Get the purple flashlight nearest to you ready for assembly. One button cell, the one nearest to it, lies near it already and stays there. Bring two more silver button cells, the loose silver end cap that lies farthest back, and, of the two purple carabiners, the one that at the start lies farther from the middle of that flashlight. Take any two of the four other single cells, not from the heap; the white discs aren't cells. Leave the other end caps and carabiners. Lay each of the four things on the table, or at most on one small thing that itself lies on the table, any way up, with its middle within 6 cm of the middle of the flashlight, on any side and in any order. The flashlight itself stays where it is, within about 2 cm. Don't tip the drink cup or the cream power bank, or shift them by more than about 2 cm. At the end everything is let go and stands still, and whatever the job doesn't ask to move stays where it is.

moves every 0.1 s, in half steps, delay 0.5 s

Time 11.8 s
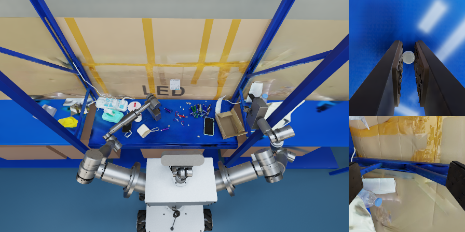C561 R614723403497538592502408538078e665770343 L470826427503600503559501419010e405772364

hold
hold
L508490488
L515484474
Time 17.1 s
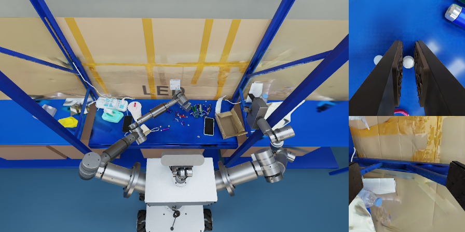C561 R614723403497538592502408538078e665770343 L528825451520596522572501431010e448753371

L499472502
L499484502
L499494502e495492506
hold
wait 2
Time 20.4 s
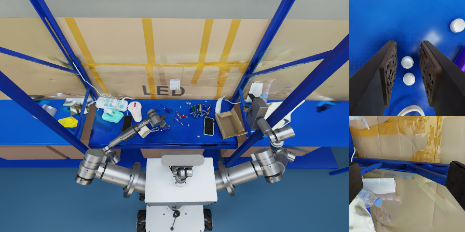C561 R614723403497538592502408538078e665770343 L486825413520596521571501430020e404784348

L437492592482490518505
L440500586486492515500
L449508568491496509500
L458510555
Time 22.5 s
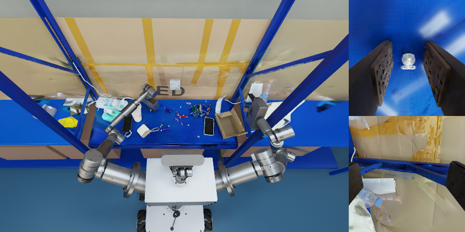C561 R614723403497538592502408538078e665770343 L462826447503600504578500438028e408765371

hold
L500484500
L500468500
L500468500
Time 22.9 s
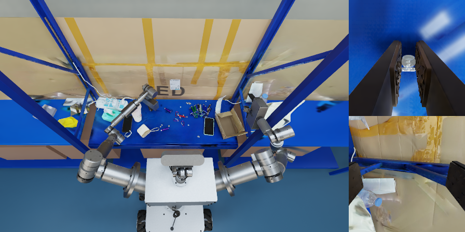C561 R614723403497538592502408538078e665770343 L462826447503600504578500437012e408765371

L499472502
L499484502
L500494500
hold
hold
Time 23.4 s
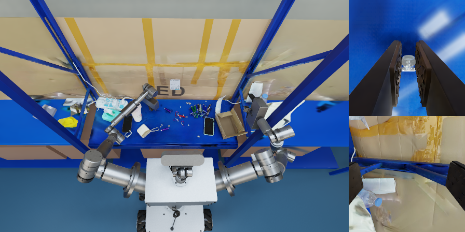C561 R614723403497538592502408538078e665770343 L462822446503600503578500437012e408764372

hold
hold
L509492491
L519484481
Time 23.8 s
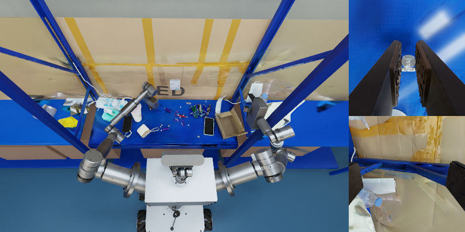C561 R614723403497538592502408538078e665770343 L463820446503600504578500437012e408763372

L542484458
L561486439
L572494425
L578500418
L579508417
L575514419
L561522434
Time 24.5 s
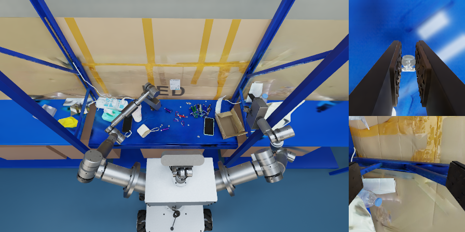C561 R614723403497538592502408538078e665770343 L470816439503600504578500438012e411766370

L549530449
L526534471
L510532489
L502524496
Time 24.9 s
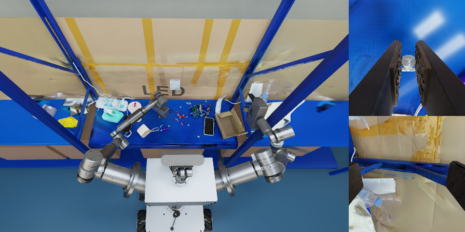C561 R614723403497538592502408538078e665770343 L486817422503600504578500438012e417771365

L501518498
L500510500502500501514
L500504500502500501511
hold
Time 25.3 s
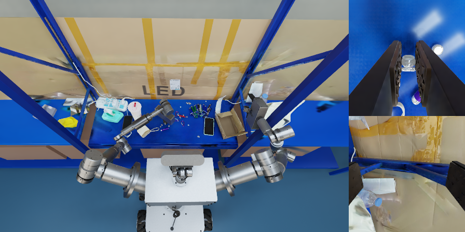C561 R614723403497538592502408538078e665770343 L492824415503600504578500437012e421775361

hold
hold
hold
L500482500
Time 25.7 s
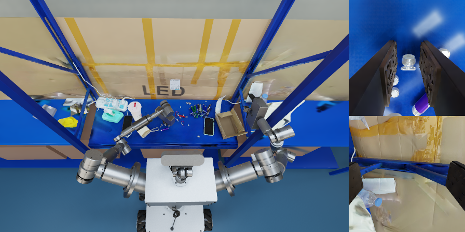C561 R614723403497538592502408538078e665770343 L492826415502600504578501437024e421775360

L500464500
L528454503508486497500
L554452505516470495500
L563466505524460492500
L561482504529452492500
L558492501529450492506
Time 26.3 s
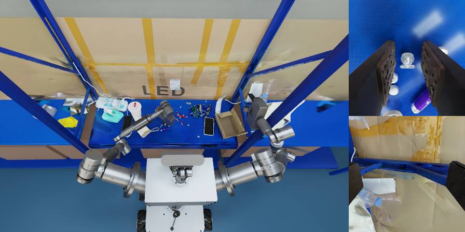C561 R614723403497538592502408538078e665770343 L493823415502600505578501437023e422775360

L555496501529452492506
L560500501529452492505
L566504502529452492500
L567508501519468494500
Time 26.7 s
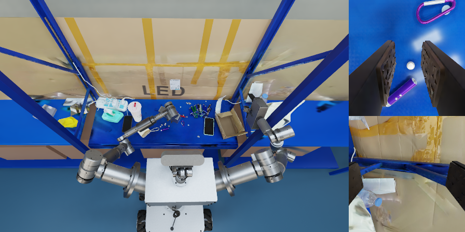C561 R614723403497538592502408538078e665770343 L504815417503597522594505465023e429775358

L565512500511484497500e543470513
L545514500505494498500e521472524
L525514504
L510510503
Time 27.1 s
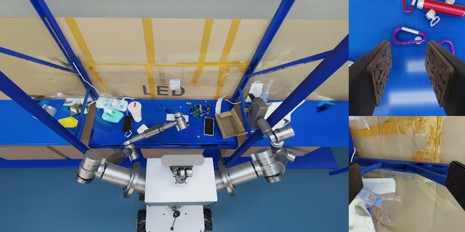C561 R614723403497538592502408538078e665770343 L516815418496590543600502504032e439776353

hold
hold
hold
L497510501
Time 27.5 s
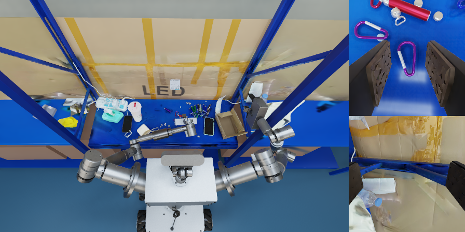C561 R614723403497538592502408538078e665770343 L526818418494588547599501510032e446773353

L497522501
L496528500
L496526498e488494514
L498518499e489488521
L497512505
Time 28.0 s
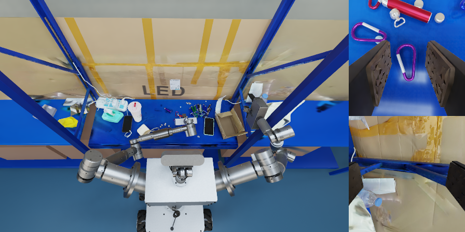C561 R614723403497538592502408538078e665770343 L526819418495588547599500510032e446773354

L499506502500500500479
L501502498500500500478
L500500500500500500492
L500500500500500500495
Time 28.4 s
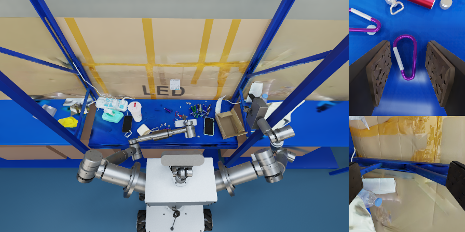C561 R614723403497538592502408538078e665770343 L526825417495588547599501510032e445773354

L500500500500500500494
L500500500500500500494
L500486500500500500504
L500470500
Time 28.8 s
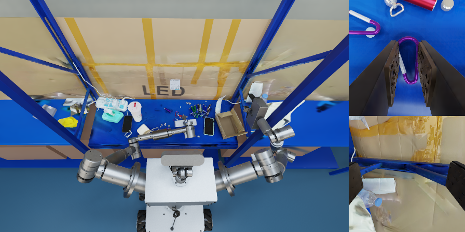C561 R614723403497538592502408538078e665770343 L526825418495588547599500510016e444772355

L502466501e499480524
L499470502e497476528
L499482502
L499494502
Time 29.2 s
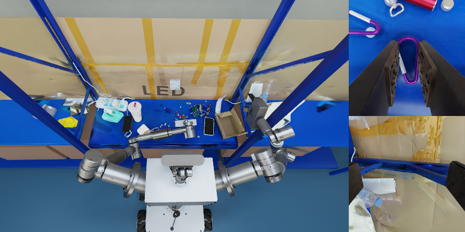C561 R614723403497538592502408538078e665770343 L526824417495588547599500510016e444771356

hold
hold
L485492490
L472482479
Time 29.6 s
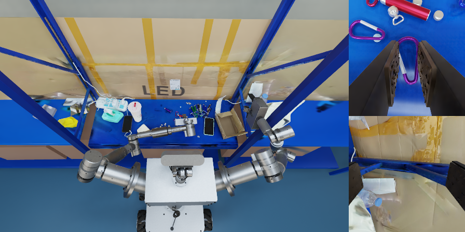C561 R614723403497538592502408538078e665770343 L526819418495588547599500510016e443769359

L440486460
L415490443
L398502432
L395508428
L406522438
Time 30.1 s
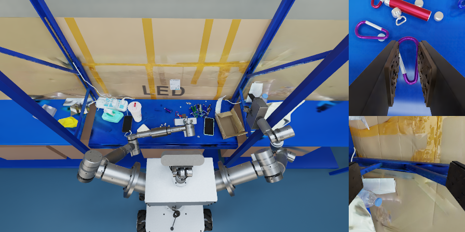C561 R614723403497538592502408538078e665770343 L524816415495588547600500510016e439771358

L419532447
L449538467
L474540485
L492530494
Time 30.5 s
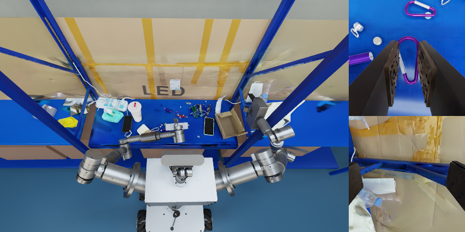C561 R614723403497538592502408538078e665770343 L505815402496588547600500510016e425779354

L496522498
L500512500499498502514
L500504500499498502512
hold
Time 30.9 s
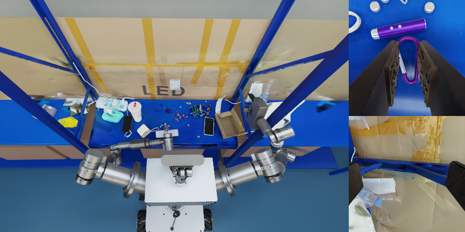C561 R614723403497538592502408538078e665770343 L493822395495588547599500510016e413785347

hold
hold
hold
L500480500
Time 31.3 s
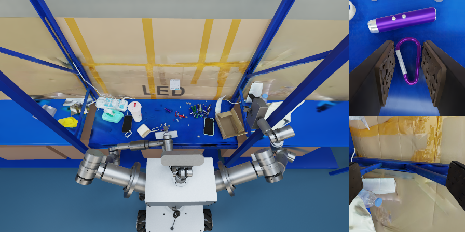C561 R614723403497538592502408538078e665770343 L493825395494588547599501511029e412785346

L500460500
L500430504498500499512
L498408508495500497512
L499410511495500497523
L499422511496502498519
L501446507498502499524e529492510
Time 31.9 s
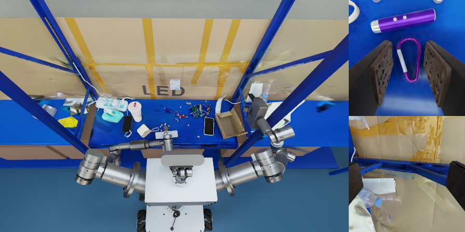C561 R614723403497538592502408538078e665770343 L493821395494588547599501511029e413784348

L502462505498500499519e523496503
L501482503498498499505
L502494501
hold
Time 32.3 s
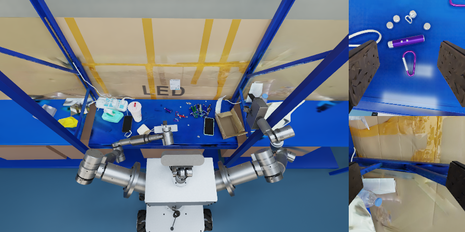C561 R614723403497538592502408538078e665770343 L492804396495590543599501511060e418781352

hold
hold
hold
hold
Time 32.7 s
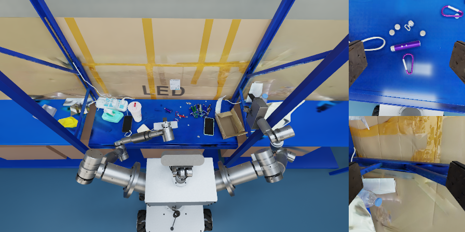C561 R614723403497538592502408538078e665770343 L492799397495590542599500511079e421780354

hold
hold
hold
hold
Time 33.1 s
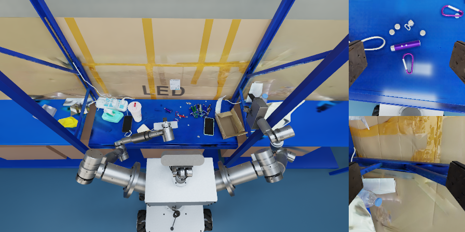C561 R614723403497538592502408538078e665770343 L492799397495590542599500511079e421780354

hold
hold
hold
hold
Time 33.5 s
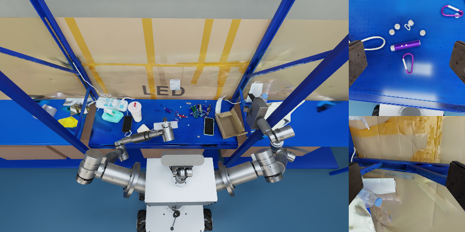C561 R614723403497538592502408538078e665770343 L492799397495590542599500511079e421780354

done
